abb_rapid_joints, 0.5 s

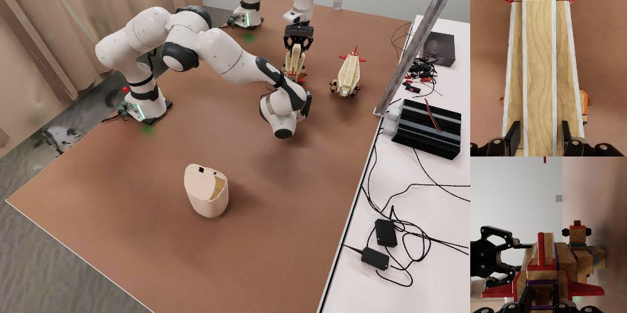R joints -7 60 22 -88 69 99 -52, 561 -139 112, -27 96 -3, 1 -3 -100, 25. L joints -55 37 12 -86 -8 122 35, 510 29 152, 1 -2 -100, -96 -27 0, 45. Camera 861 -1146 848, -33 52 -78, 87 50 -3
T_ROB_R: MoveAbsJ [-6.6,59.7,22.1,-87.9,68.6,99.3,-52.1], vmax, fine, tool0;
T_ROB_R: g_MoveTo 25.3;
T_ROB_L: MoveAbsJ [-55.2,36.8,12.2,-86.1,-8.4,122.1,34.5], vmax, fine, tool0;
T_ROB_L: g_MoveTo 44.9;

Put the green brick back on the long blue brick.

T_ROB_R: g_MoveTo 25.5;
T_ROB_L: MoveAbsJ [-55.1,38.8,12.2,-83.4,-8.5,120.3,33.2], vmax, fine, tool0;
T_ROB_L: g_MoveTo 44.7;
